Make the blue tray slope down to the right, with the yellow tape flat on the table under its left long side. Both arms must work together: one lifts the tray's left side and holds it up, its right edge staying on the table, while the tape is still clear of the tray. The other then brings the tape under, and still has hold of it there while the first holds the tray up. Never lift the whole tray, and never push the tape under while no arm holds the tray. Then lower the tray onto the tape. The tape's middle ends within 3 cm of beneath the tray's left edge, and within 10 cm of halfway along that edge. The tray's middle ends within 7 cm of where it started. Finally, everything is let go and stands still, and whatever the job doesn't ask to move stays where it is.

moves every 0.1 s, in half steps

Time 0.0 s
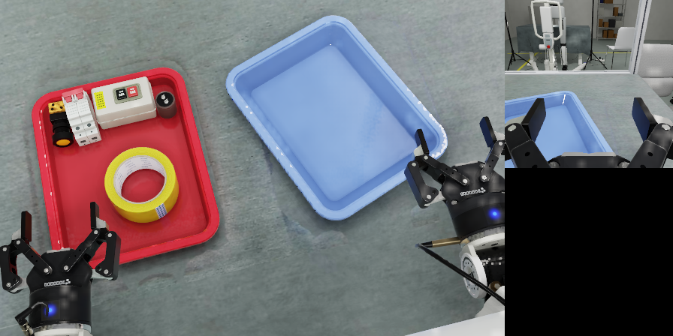C567 R564698352482502598598497518089e572695232 L434706325488500599401506488089e447696207

L503498503e498500501
L511490513503502495500e492500508
L523478524507506489500e483498521
L533470535507510487500e475496529
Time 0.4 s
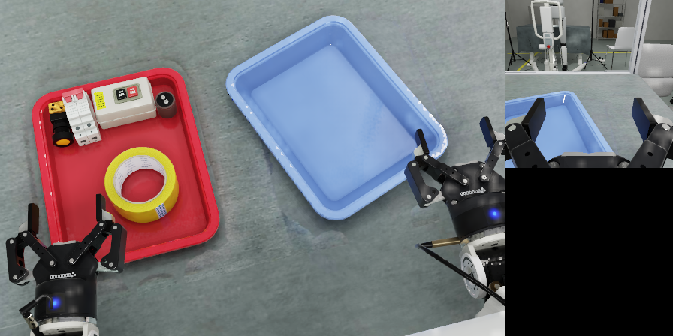C567 R564698352482502598598497518089e572695232 L437704328491498600401512491089e445695210

L541466543506514483500e466492537
L548466547505514481500e458488546
L553470546501516480500e453484550
L557478545496518481500e450480554
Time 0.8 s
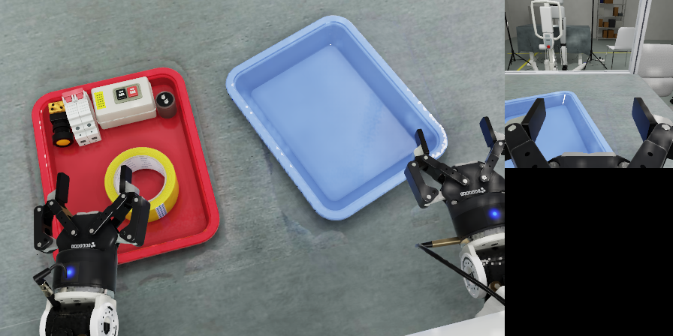C567 R564698352482502598598497518089e572695232 L447698337501498600404528501089e437693218

L552490539490516481500e448474555
L548504532485516484500e445468557
L539518526480514487500e443462556
L526532519473510492500e444458554
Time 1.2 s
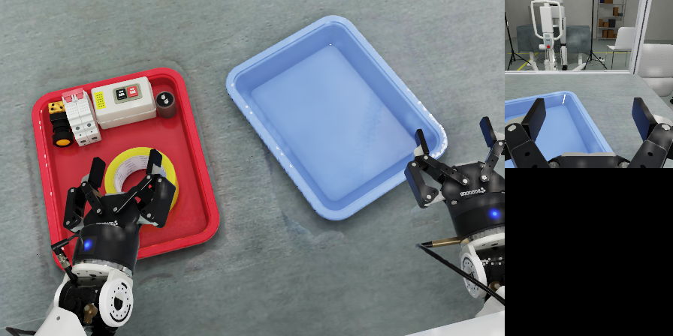C567 R564698352482502598598497518089e572695232 L457702342511511599409542506089e426687228

L512542509470508495500e447454549
L496552499467504498500e449452543
L477560492464500504500e451450540
L464560485466496506500e455450534
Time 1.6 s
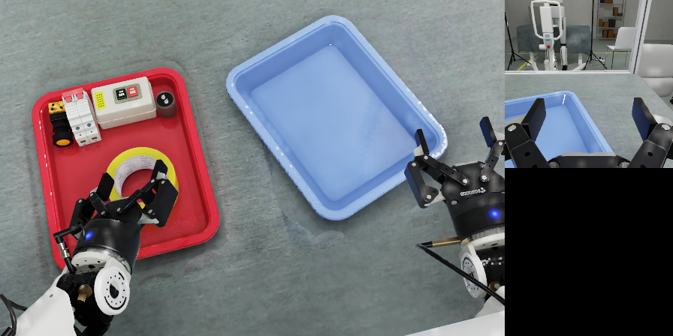C567 R564698352482502598598497518089e572695232 L456715341513535593410544496089e416678237

L454558479467494509500e459452527
L446554475469492509500e464456522
L444544476473492508500e469462517
L450534478479492509500e476468513
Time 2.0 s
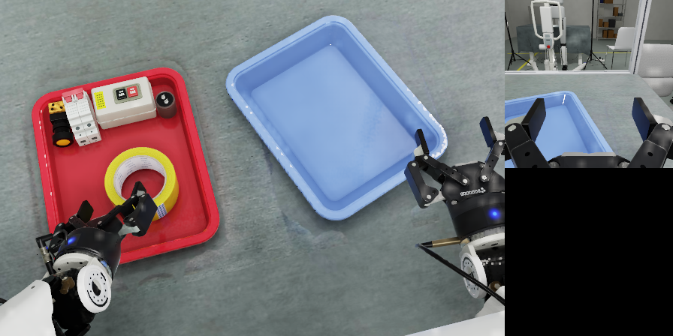C567 R564698352482502598598497518089e572695232 L447726335506555583409537482089e410670241

L459524482484492506500e484476508
L474512490491496504500e489486504
L486502499e496494501
L496500499
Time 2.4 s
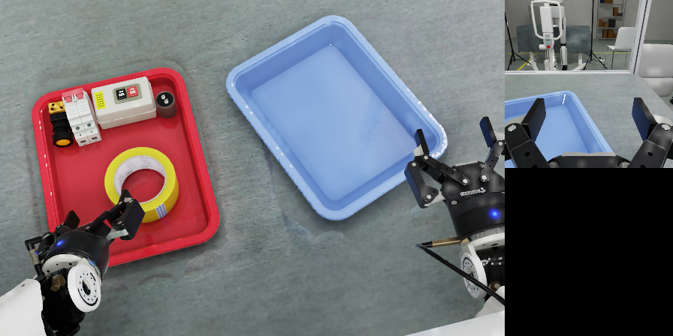C567 R564698352482502598598497518089e572695232 L442729333502560580409534477089e408667242

L498500500
hold
hold
R493506494500492492500 L499510512500500500464
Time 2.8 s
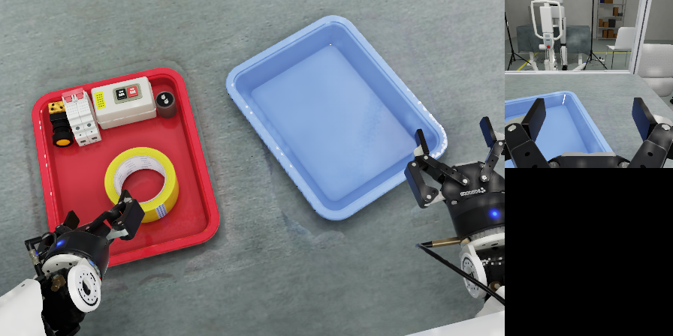C567 R563698351481502598598496519089e573695232 L442729333502560580409534477083e408667242

R488514489500484482500 L498520524500500500464
R484524480499476469493 L503526532500500500474
R479530476501470463493e573484497 L505530532500500500492
R477534474499466461491e578480502 L506530526
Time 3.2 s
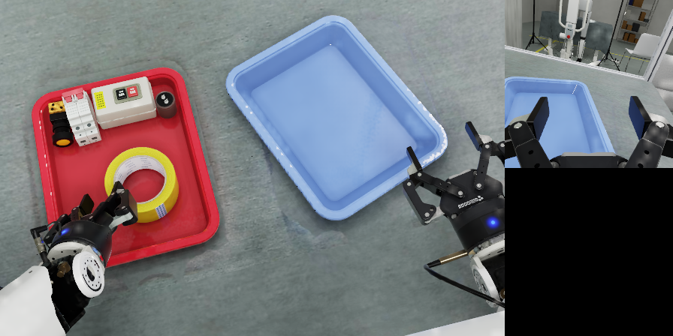C567 R559703348465507593590476536082e583693232 L442734339502560580409534477053e413669246

R477536474500466459494 L505528522
R477532474500466459492 L503520513
R477534474500466459494 L502514509
R479532474501466461492 L503506503500502500491
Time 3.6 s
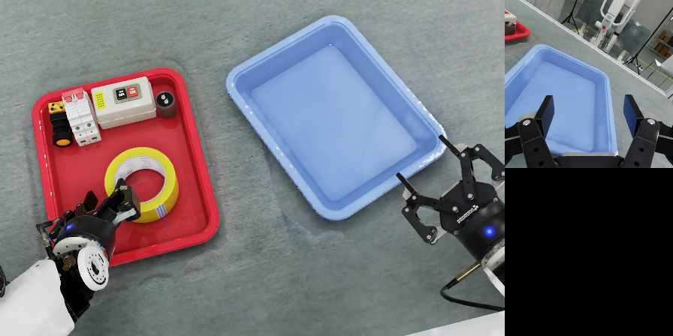C567 R554709342447520582568452556073e595689234 L442738341502560580409534477051e416671248

R479534476499466461495 L504500501500502500491
R480532479500466459492 L504496499500500500485
R478530478502466459495 L502496499500500500489
R478532478501466461492 L500496498500500500483
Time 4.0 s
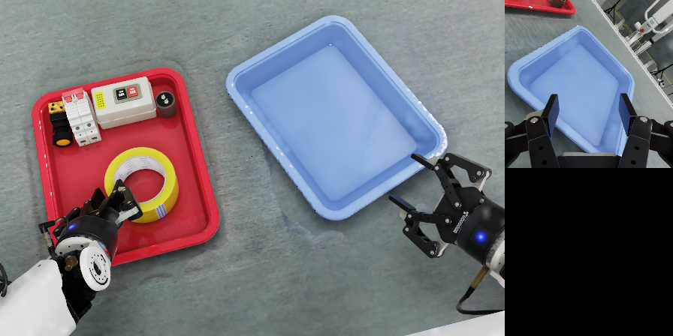C567 R549717337436537568536437569064e603684239 L443738341503560580409534478034e416671248

R478532480501466461495e545466546 L499496498500500500488
R479532483501466461492e543464553 L496498499500498502469
R483534484502464459494 L496500499500498502473
R483534486502466459492 L500496500500500500474
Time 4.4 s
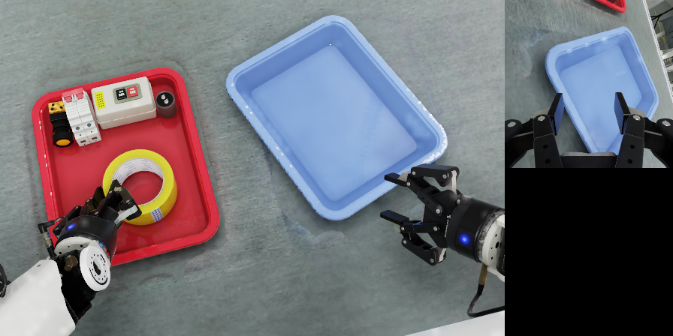C567 R545724333435556551500432573055e610678249 L442737341502560580409533477026e415670248

R482534490503466462495 L500492498500500500475
R483536492503466462492e513468567 L501476496500500500475
R485538494501466461494e509464574 L499462496500500500476
R493526502501474469494 L497458495500500498476
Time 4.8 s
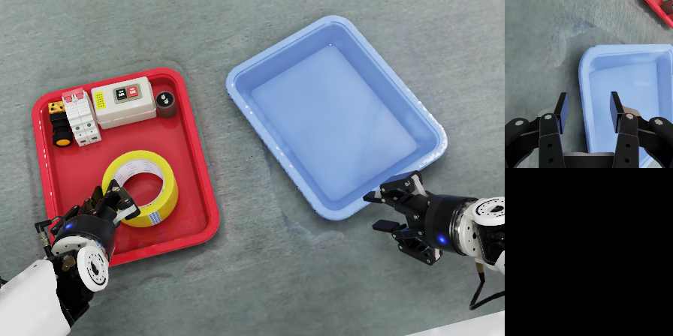C567 R542732330441572537465436569047e611673260 L443732340502561579409533477024e413669247

R494516507501482478500 L498462493500500498476
R499510504500492490500 L499478496
Re505488514 L500490500
Re506490510
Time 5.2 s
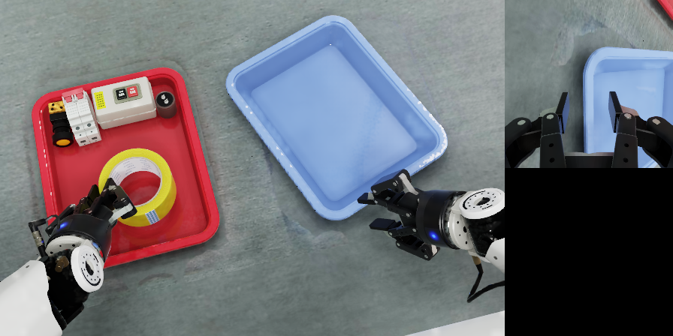C567 R541734330444576534457439566045e611672265 L442729339502561579409534477024e411667246

R503500503
hold
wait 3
R490512506
R481526512
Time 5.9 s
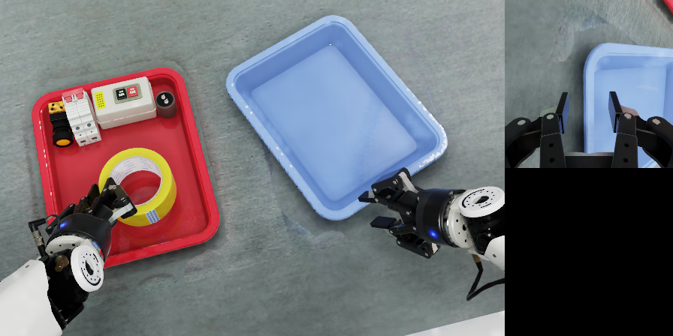C567 R541736332445576534457439566045e610672266 L443729339502561580409534477024e411667246

R468534513500498500495
R468536515500498500495e470508530
R472526512e478500530
R483516510
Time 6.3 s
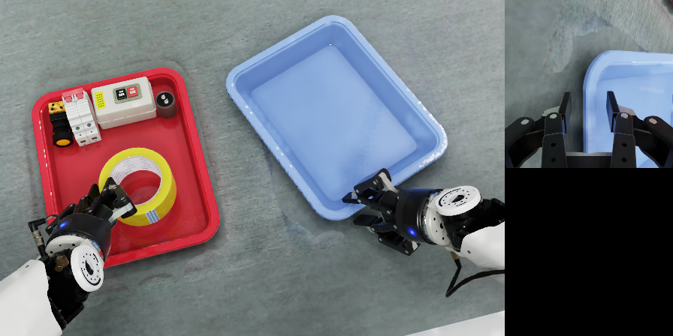C567 R536742334445576534456439566040e605673270 L443729339502561580409534477024e411667246

R488508505500500500460
R492504500500500500460
R496500499499500504473
R498500500497500505484e505488512
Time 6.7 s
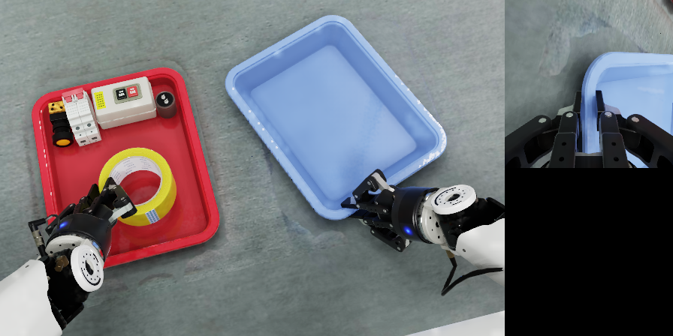C567 R535743335444575534458439567017e604674271 L443729339502561580409534477024e411667246

R498494500494500509484e509484514
R503490503494498509484
R504474501487500520490 L519500505500504500490
R503462497480500530490 L539500509500506500490
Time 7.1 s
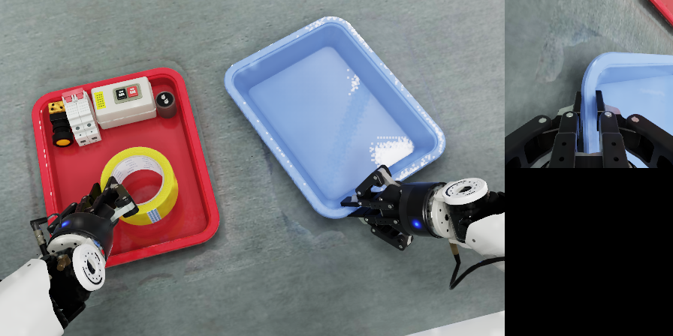C567 R534739334434570527465440571017e605671273 L444729340503560580408534478024e412667247

R509450498477500536490 L570500517500512500490
R511444498474500539490 L586502519500514500490
R512444501477500536490 L596500521500516500490
R514448501480500530490e515474514 L594500520500516500490
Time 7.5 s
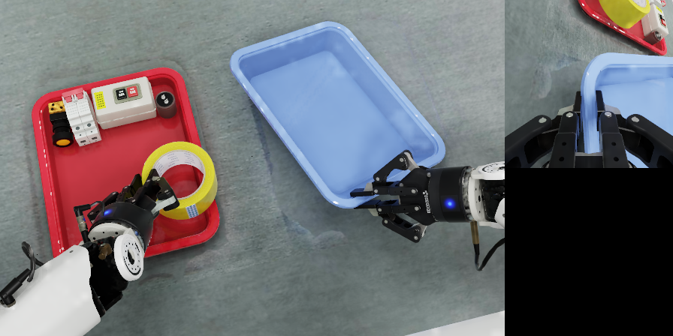C567 R536728333417554516480445581017e608668274 L461729343510560579407534487024e418669253

R512462501485500521490e513476513 L574498518502512500490
R512476503490500514490 L555500511500508500490
R506488501494500507490 L528502505
R502496500 L510500502
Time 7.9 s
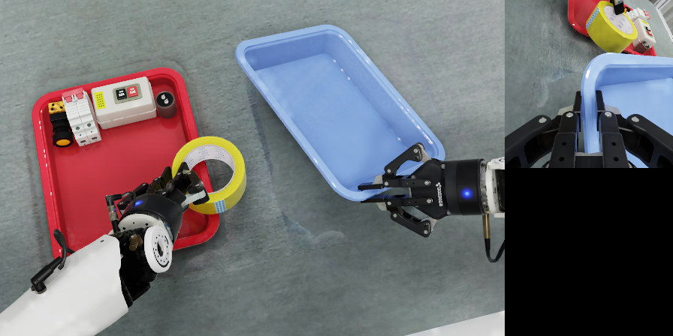C567 R537724334413547512485449585017e609665276 L470728345514560579406534491024e424670257

L500502500
hold
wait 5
R500500498500500502490 L521500505500504500490
R500500498497500503490 L543500510500508500490
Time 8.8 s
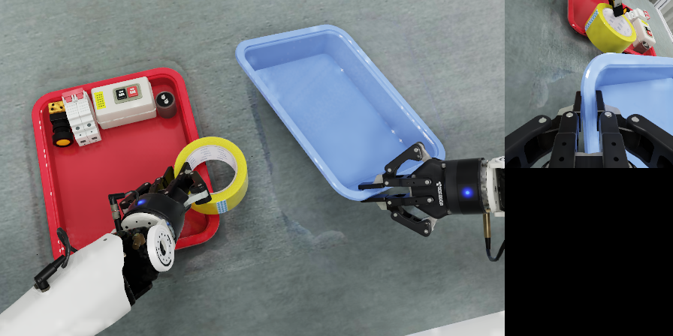C567 R537723334412547512485449585017e609665276 L472729346515561578406533492024e426670258

L570498517500512500490
R497502497 L582498520502512500490
R495504495 L588510521502514499490
R495504495500500500490e504490507 L584524520500514498490
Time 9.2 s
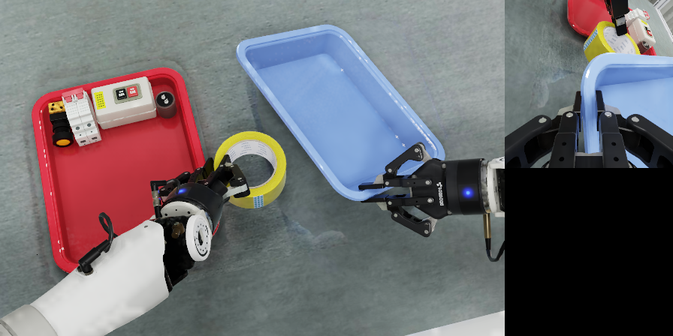C567 R537724333412546512486450585017e609665276 L487731350522560577406534501024e436671263

R494506492502500499490e504488507 L567532514500508500490
R496508493506498493490 L557532510500506500490
R493508494506498493490 L536530504
R493508494505498495490 L520522501
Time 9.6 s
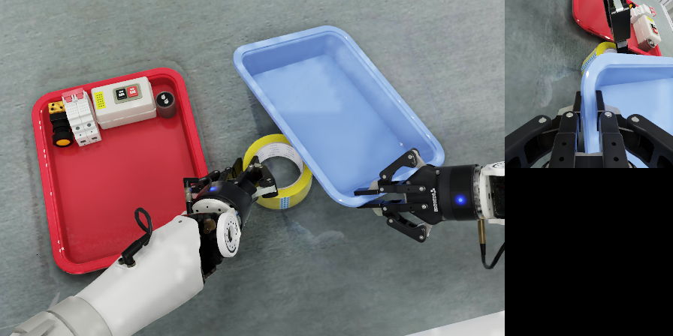C567 R536726332415550513483448584017e610664277 L497736352525560576406534505024e447672266

R495502497 L506512499
R496498499 L502504499
R496496499
R496496499
R496496499
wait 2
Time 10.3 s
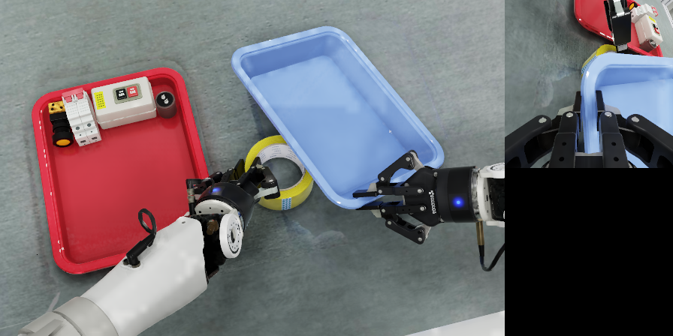C567 R536726332415551514482447583017e610664276 L497737352525560576406534505024e448673266

hold
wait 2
L500500500500500500516
R500500500498500501490 L498500500500500500516
L498498500500500500514
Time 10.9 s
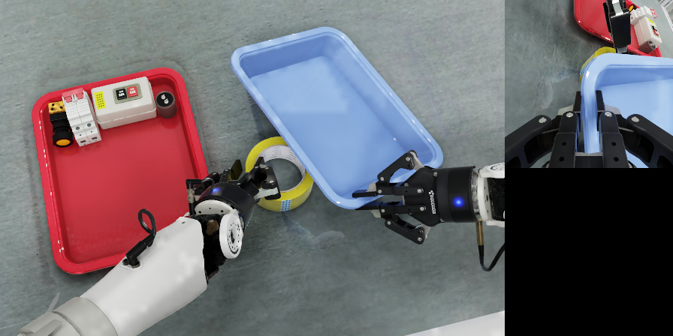C567 R535726332414550513482448583017e610664276 L497737352526560576406534505037e447673266

L496496499
R500504500 L494480490
R498504500500500498490 L492466484
R497508497503498497490 L474456463
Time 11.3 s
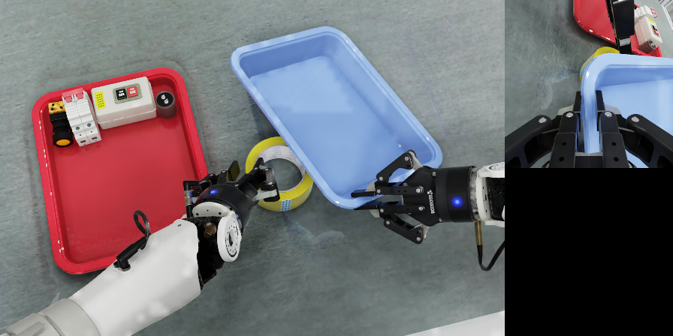C567 R535726332415550513482447583017e610664277 L496732349525560576406534505039e441672264

R495510495503498495490 L460452443
R493510494503498495490e501492506 L433460428
R493508494503498495490e501492506 L419468419
R499504496503498497522 L424482432
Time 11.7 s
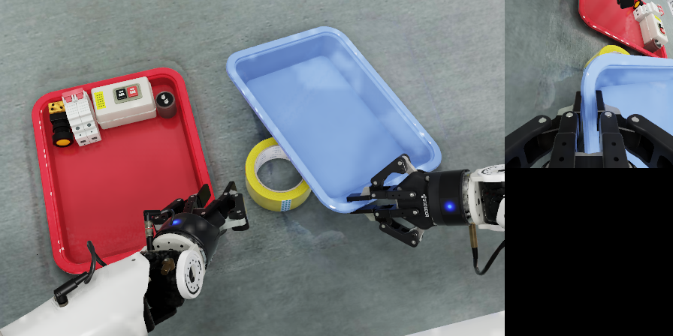C567 R534728331416553514479446582018e609664277 L484724335526560576406534505039e423670256

R500504498502500499522 L440490451
R502502499500500498519 L469496474
R505500497500500498505 L486500490
R517492496
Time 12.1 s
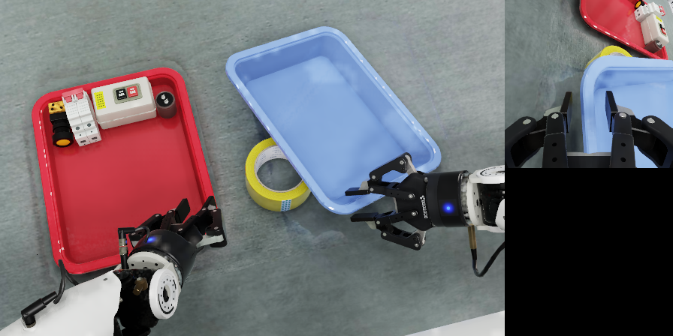C567 R534728330417553514479446581038e610663277 L479723330526560576406534505039e417668252

R530484497
R548472495
R562464492
R559470494
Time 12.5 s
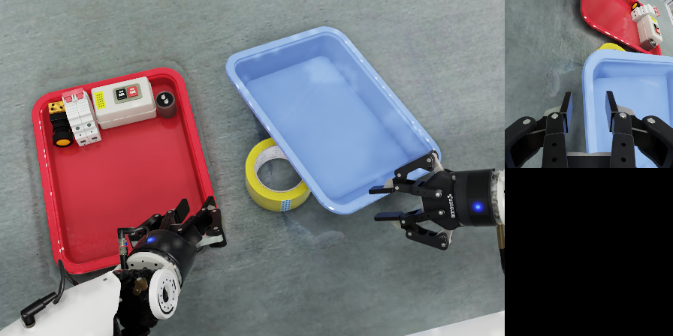C567 R542722329417553514479446581038e616658275 L479723330525560576406534505039e416668252

R545476494
R524488495
R511496498
hold
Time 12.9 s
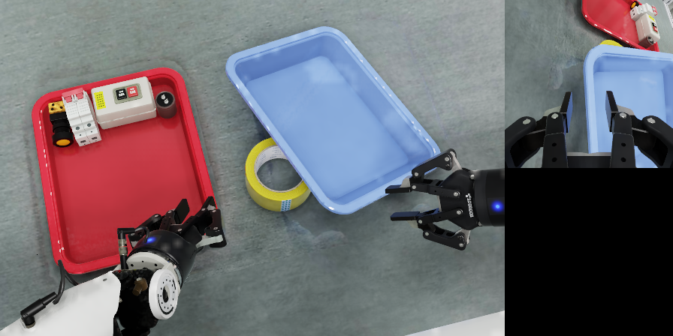C567 R546720328417554514479446581038e619655273 L479723330525560576406534505039e416668252

hold
R504500501
R504500501
hold
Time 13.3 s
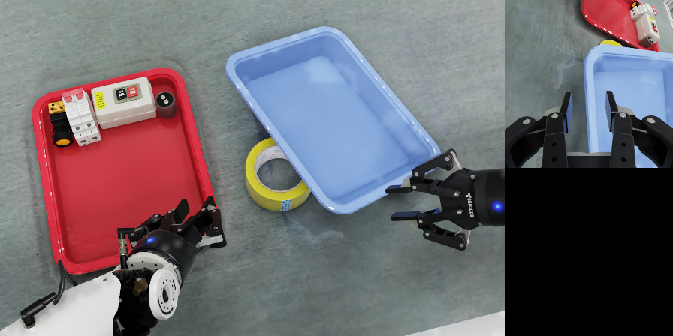C567 R546720328417554514479446581038e619655273 L479723330525560576406534505039e416668252

hold
hold
hold
hold
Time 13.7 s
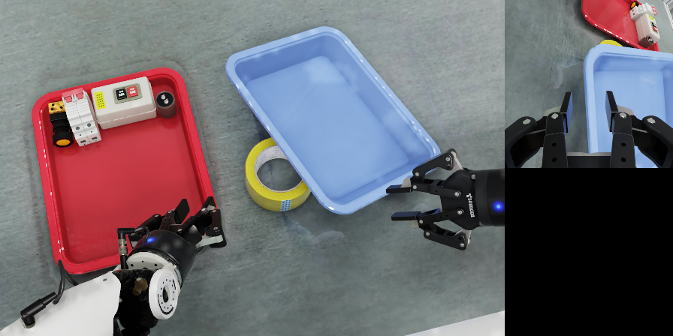C567 R547720328417554514479446581038e619655273 L479723330525560576406534505039e416668252

hold
hold
hold
hold
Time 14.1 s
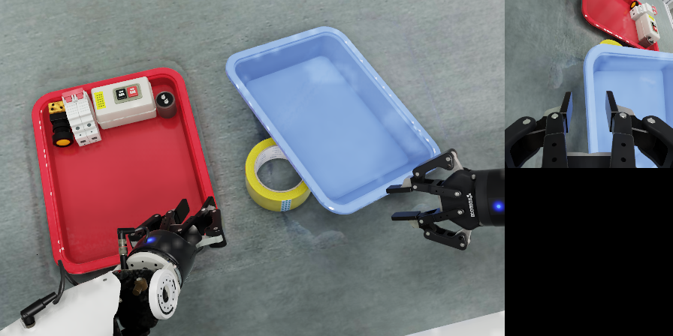C567 R547720328417554514479446581038e619655273 L479723330525560576406534505039e416668252

done
